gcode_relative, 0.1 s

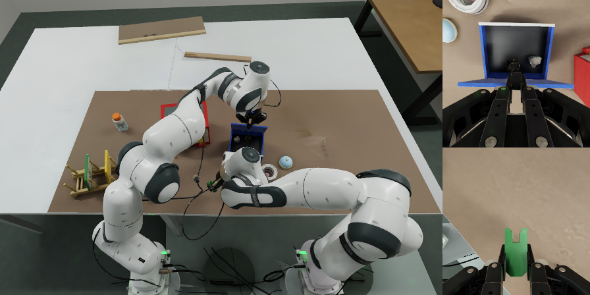R 270 89 83, 2 40 -92, 64 -71 -29, 25. L 510 -75 231, 3 0 -100, 11 99 0, 13. Camera -143 49 1130, 51 0 -86, 0 -100 -1

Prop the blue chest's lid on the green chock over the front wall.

T1 G91 G1 X6.3 Y-7.8 Z6.3 A1.1 B4.0 C-4.3 S0.1
T2 G91 G1 X0.0 Y0.0 Z0.0 A0.0 B0.0 C0.0 S0.4
